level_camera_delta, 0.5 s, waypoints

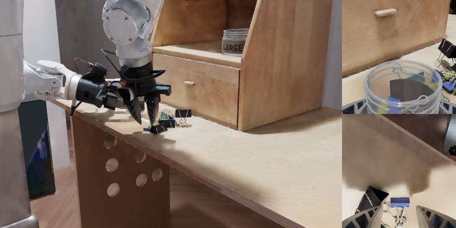R -64 298 905, 11 96 25, -94 2 35, 29. L -103 288 1035, 96 26 -9, -9 0 -100, 50. Camera 323, 0 29 96, 100 1 0

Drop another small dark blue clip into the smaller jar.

R501512503500500500499 L500500500500500500459
